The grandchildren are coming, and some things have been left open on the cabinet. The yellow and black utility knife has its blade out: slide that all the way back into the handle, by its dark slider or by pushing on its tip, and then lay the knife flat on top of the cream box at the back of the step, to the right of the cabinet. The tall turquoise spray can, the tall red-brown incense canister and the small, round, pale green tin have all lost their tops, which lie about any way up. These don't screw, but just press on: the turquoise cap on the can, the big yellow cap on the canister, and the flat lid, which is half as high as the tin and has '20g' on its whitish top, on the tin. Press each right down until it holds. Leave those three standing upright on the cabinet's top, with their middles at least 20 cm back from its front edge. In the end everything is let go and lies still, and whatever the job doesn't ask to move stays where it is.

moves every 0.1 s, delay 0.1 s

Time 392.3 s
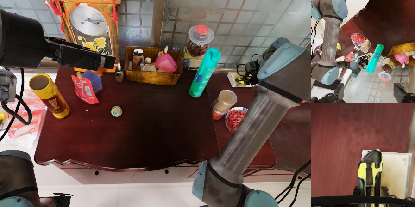C559 R655726432497599512479488597042 L485578322571559539433540562087

R489492520500507500490
R490498518500506500490
R492503515500505500490
R494505511500504500490
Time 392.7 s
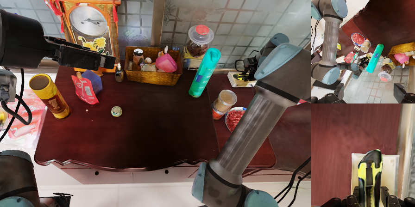C559 R652725436498599512484488598042 L485578322571559539433540562087

R496507508
R498505505500501500515
R499503503500501500515
R500501502500500500515
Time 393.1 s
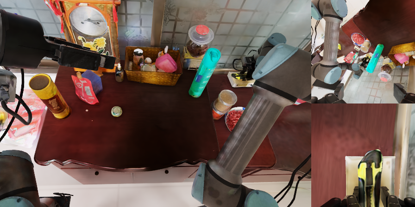C559 R651726438498599512487488598042 L485578322571559539433540562087

R501500501500500500515
R501499501500500500515
hold
R501486499
